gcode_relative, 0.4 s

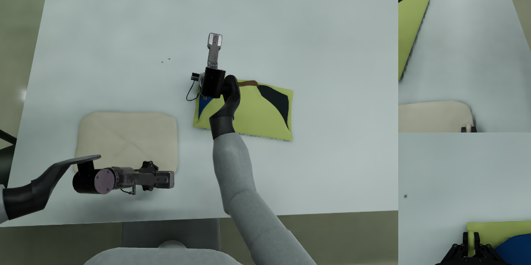R 663 -123 27, 58 1 -81, -14 -98 -11, 9. L 296 32 31, 18 -57 -80, -98 0 -22, 9. Camera 139 -12 873, 34 -10 -94, -4 -99 9

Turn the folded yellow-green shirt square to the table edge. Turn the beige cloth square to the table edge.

T1 G91 G1 X0.4 Y-0.2 Z0.6 A0.0 B0.0 C0.0 S24.4
T2 G91 G1 X0.0 Y0.0 Z0.0 A0.0 B0.0 C0.0 S24.2
